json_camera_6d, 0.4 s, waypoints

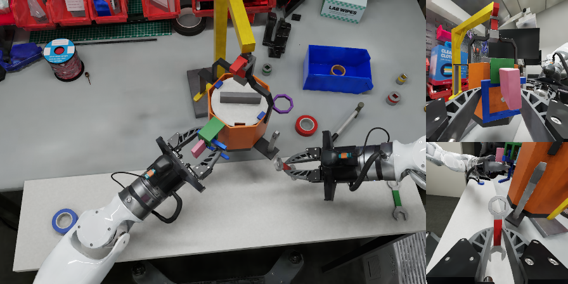R 170 56 832, -85 9 52, 7 -96 27, 13. L 1 -11 792, 74 -67 9, 66 69 -30, 48. Camera 899, 0 -44 -90
{"right": {"position": [0.170, 0.056, 0.832], "rotation": [-0.528, -0.269, -0.806, 0.069, -0.959, 0.275], "gripper": 0.013}, "left": {"position": [0.001, -0.011, 0.792], "rotation": [-0.141, -0.283, -0.949, 0.658, 0.689, -0.304], "gripper": 0.048}}

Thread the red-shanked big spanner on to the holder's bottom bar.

{"right": {"position": [0.110, 0.071, 0.813], "rotation": [-0.330, -0.288, -0.899, 0.134, -0.957, 0.257], "gripper": 0.000}, "left": {"position": [0.001, -0.011, 0.793], "rotation": [-0.142, -0.284, -0.948, 0.658, 0.688, -0.305], "gripper": 0.047}}
